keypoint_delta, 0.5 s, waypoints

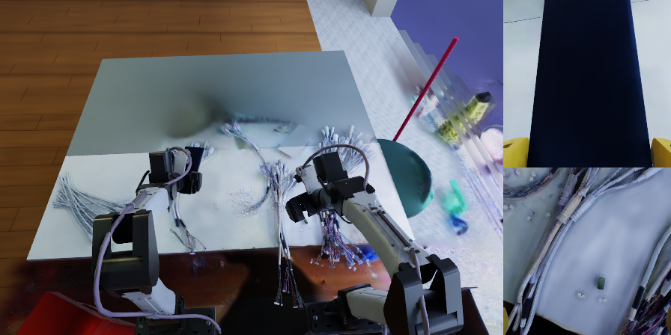R 156 771 404, -22 91 36, 89 4 45, 93. L -223 814 525, 10 72 69, 99 -1 -14, 69. Camera 908, -1 82 57, 100 1 0

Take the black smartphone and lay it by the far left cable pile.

R505513487516508519543502476 L452516509325498514422496431
